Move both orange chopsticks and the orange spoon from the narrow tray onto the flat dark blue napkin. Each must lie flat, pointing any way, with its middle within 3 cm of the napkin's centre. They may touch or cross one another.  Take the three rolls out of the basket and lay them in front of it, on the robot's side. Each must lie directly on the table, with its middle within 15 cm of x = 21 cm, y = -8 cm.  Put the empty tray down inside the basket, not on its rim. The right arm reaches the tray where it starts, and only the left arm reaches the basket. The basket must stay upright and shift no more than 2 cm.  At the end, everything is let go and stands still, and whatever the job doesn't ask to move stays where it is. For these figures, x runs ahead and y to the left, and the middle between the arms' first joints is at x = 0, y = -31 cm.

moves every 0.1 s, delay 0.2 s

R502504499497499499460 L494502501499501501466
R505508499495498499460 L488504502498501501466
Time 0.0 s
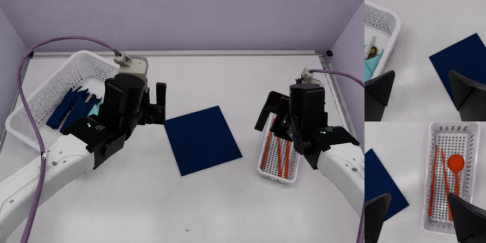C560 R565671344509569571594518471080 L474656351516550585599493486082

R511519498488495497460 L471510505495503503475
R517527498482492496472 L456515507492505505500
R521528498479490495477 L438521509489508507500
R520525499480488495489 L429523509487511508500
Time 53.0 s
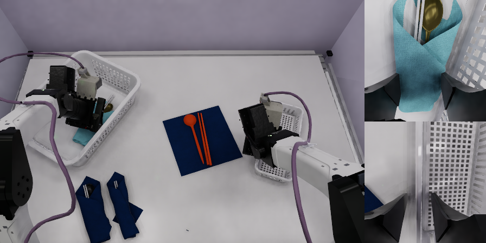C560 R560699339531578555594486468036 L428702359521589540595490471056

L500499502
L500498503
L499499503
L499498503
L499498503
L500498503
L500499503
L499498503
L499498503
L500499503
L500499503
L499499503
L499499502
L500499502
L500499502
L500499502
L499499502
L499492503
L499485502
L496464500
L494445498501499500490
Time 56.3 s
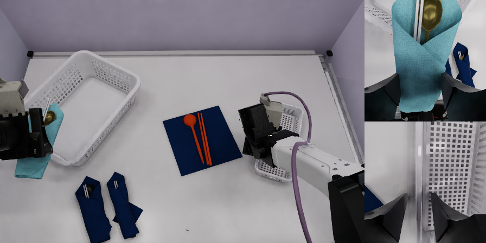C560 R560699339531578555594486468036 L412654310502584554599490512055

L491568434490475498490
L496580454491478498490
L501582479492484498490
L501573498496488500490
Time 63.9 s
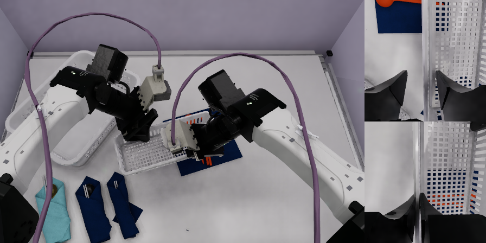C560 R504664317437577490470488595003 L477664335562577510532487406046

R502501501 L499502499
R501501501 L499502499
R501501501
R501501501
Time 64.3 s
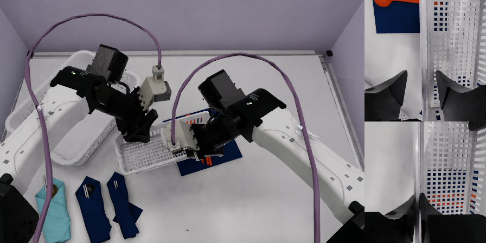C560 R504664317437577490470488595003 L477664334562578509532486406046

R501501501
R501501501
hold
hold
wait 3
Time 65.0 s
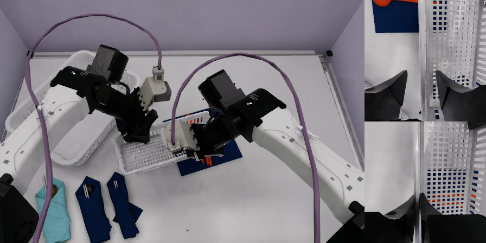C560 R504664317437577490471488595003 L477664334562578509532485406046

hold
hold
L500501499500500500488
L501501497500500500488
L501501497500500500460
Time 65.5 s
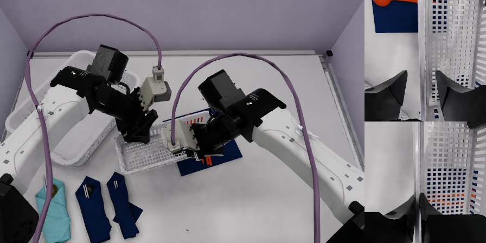C560 R504664317438578491471488595003 L477664334562578509532485406043

L501500498500500500465
L500497500501499500477
L500497500
L500497500
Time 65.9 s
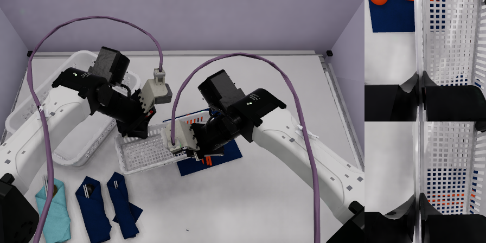C560 R504664317438578491471487595003 L477665333562578508531485406003

L500497500
R501500499500500500533 L500497500
R501500500500500500533 L500497501
R501500499500500500528 L500497501
L500496502
R502495498 L500496502
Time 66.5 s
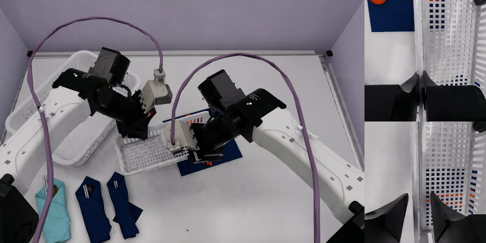C560 R504664317437577491471487595035 L477666332562578508532484406003

R504488498 L500497502
R510472498 L500499502
R516455498499502500500
R531448504498508500500 L493500504500498500498
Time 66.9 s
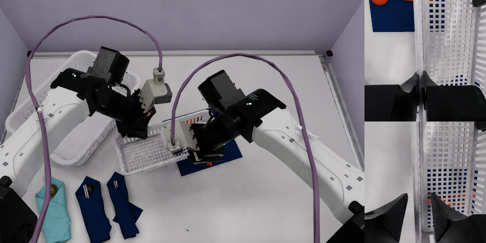C560 R504664317438578490471488595035 L477665333562578509532485406003

R547453507494514500500 L487499506500496500498
R559475509490520499500 L467497514500491500498
R560490508488522500500 L450496520500486500498
R549498505488520501500 L428495527500479500498
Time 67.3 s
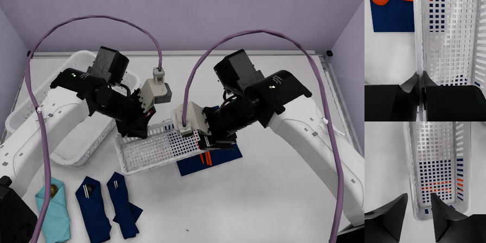C560 R515651322437577499483487598035 L476664334562578510534486407003

R540503503489518502500 L417496529499476500498
R528504500490514502500 L413498529499475500498
R521504499491511502500 L413500528498475499498
R514500498493508503500 L420501528498477499498
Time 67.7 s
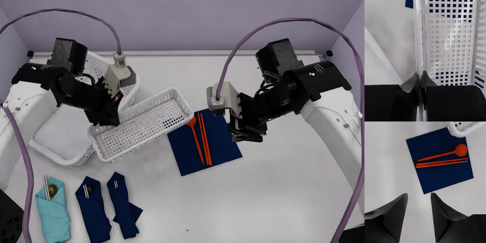C560 R530652327438578507505495600035 L447663345556578529560487421003

R511500497494506503500 L425502529498478499498
R508500495494504503500 L436507527497481498498
R505500494495503503500 L443513523495483498498
R503499494495502502500 L455514518495486498498
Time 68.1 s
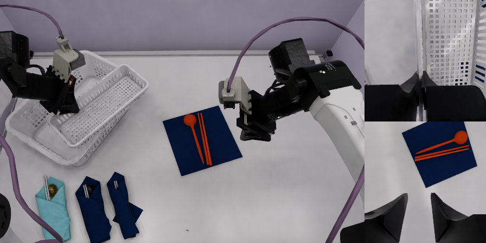C560 R534652328438578509511497599035 L425660353548577543576489435003

R501499493496501502500 L462511516496488498498
R501498493496501502500 L472510511497491499498
R501498493496501502500 L478509510497493499498
R501498493496501502500 L484509507497496499498
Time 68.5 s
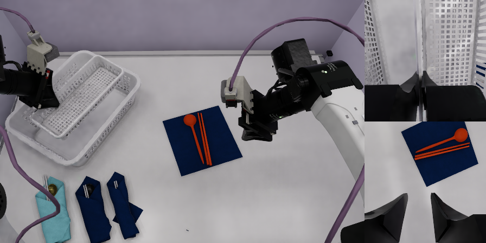C560 R534652329438578509512498599035 L413662358542577548583487446003

R501498494497500502500 L488508508498497499498
R500498495 L491509505497498499498
R500499497 L493508504497498499498
R499499499 L494508503497499499498
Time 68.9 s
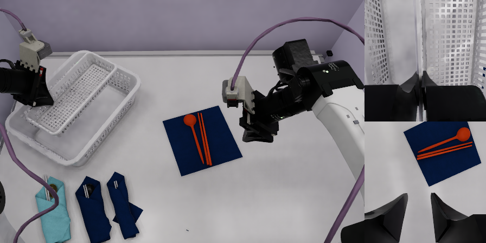C560 R535652327437578507513501599035 L410662359541577549585487449003

L494509503497499499498
L494509502497499499498
L494509502497499499498
L495509501497499499498
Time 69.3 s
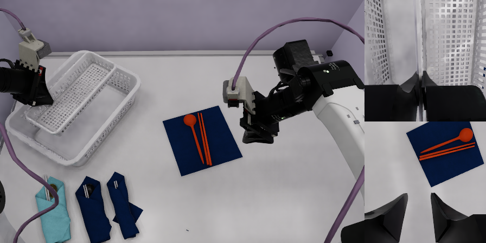C560 R534652327437577506513502599035 L410662359541577549585487449003

L497506500
hold
L501498500
L501498500
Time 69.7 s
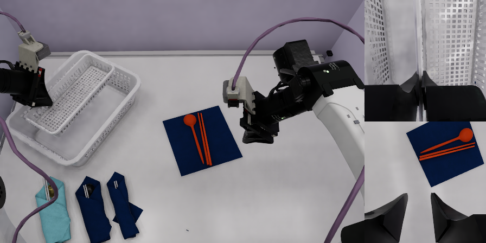C560 R534652327437577506513502599035 L408665360541578547586485450003

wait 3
L501503507504500501498
L500507514507499502498
L502524517508499502498
L504538516508499502498
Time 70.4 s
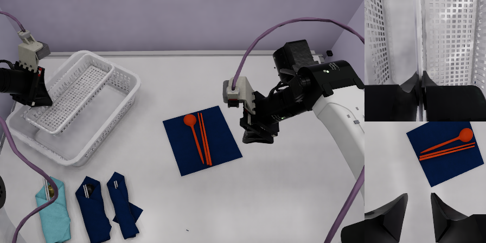C560 R534652327437577506513502599035 L408667361541577549586486450003

L505548511506500502498
L505549509506501502498
L504542507505501502498
L502540505504500501498
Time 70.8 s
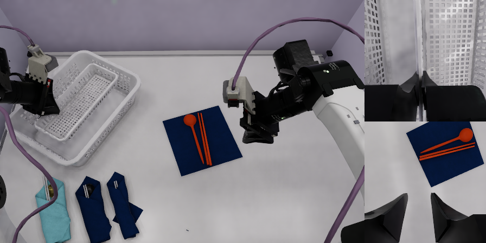C560 R534652327437577506513502599035 L409681361541577548586486451003

L502535503502500501498
L503533501500500500498
L503526500
L503521499
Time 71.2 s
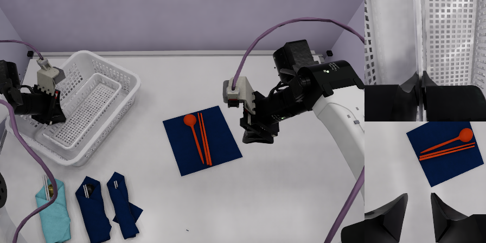C560 R534652327437577506513502599035 L409691360541577549586486451003

L504517498499500500498
L504515498
L504513498
L504511498
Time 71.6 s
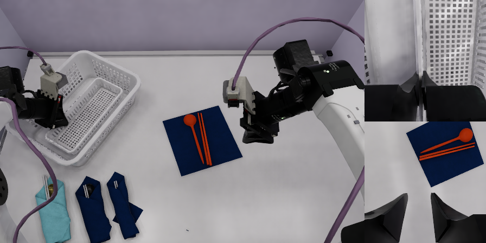C560 R534652327437577506513502599035 L409694360541577549586486451003

L504510498499500500528
L504510498499500500528
L504510498499500500524
L503509497
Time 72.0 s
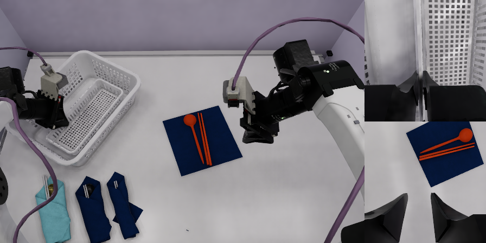C560 R534652327437577507513502599035 L409695360541577549586486451028

L502500498
L500490499
L499468500
L499448500
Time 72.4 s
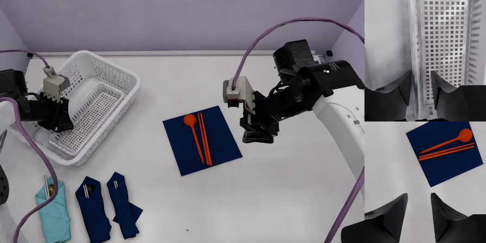C560 R534652327437577507513502599035 L410696360541577548586485451030

L499425496
L501411490
L503418472
L505430458
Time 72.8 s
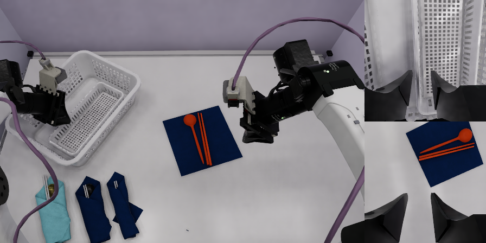C560 R534652327437577507513502599035 L410684361541578548586485451030

L505454450
L504472450
L503488458497501500500
L500494468
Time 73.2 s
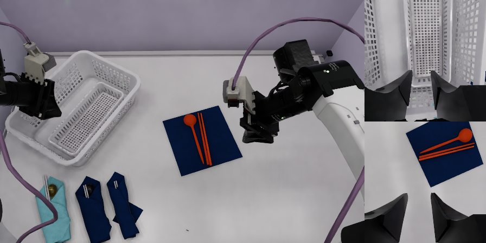C560 R534652327437577507513502599035 L412668350541577549586486451030

L499493479
L498491484
L498488489
L498487490
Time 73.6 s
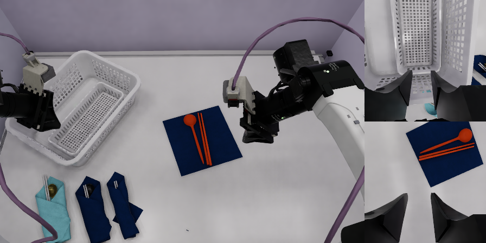C560 R534652327437577507513502599035 L413669345541578546586484451030

L498487492
L498488492
L498489492
L498488492
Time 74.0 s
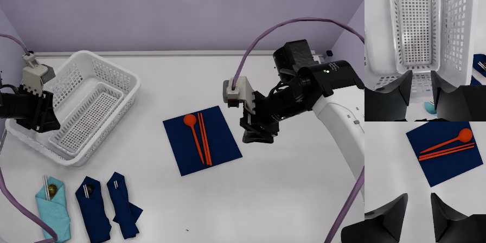C560 R534652327437577507513502599035 L413669345541578547586484451030

L498489493
L500493495
L501498498
hold
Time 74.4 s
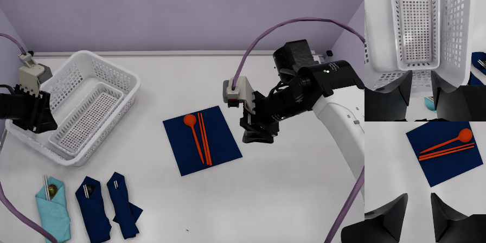C560 R534652327437577507513502599035 L412666343540578548586487450030

L502502500
L501502501
L501501501
L501502501
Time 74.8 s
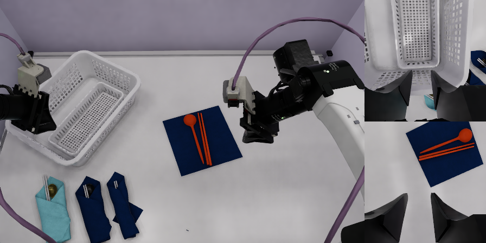C560 R534652327437577507513502599035 L412665342540578548586487450030

L501502501
L500502501
L500502501
hold
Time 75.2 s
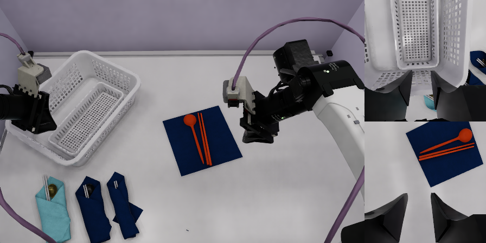C560 R534652327437577507513502599035 L412666342541578548585486450030

L500502501
L500502501
hold
hold
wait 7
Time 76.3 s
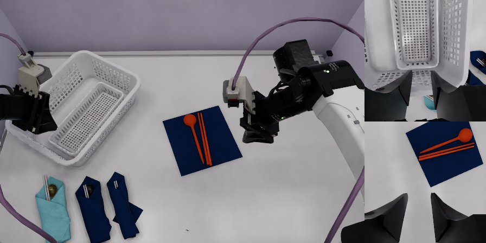C560 R534652327437577507513502599035 L412666342541578547585486450030

hold
hold
hold
hold
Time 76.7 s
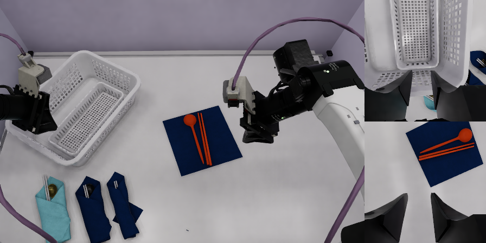C560 R534652327437577507513502599035 L412666342541578547585486450030

hold
hold
hold
hold
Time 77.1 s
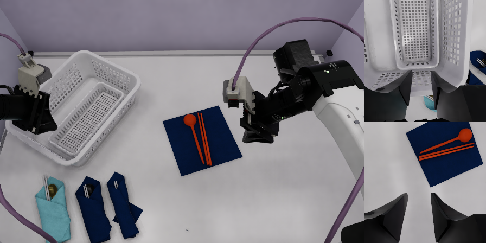C560 R534652327437577507513502599035 L412666342541578548585486450030

hold
hold
hold
hold
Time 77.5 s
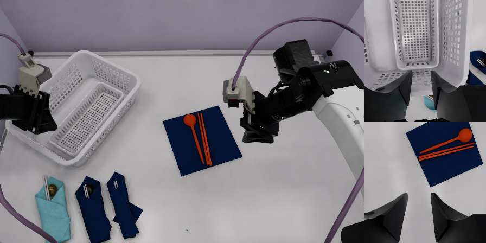C560 R534652327437577507513502599035 L412666342541578548585486450030

done
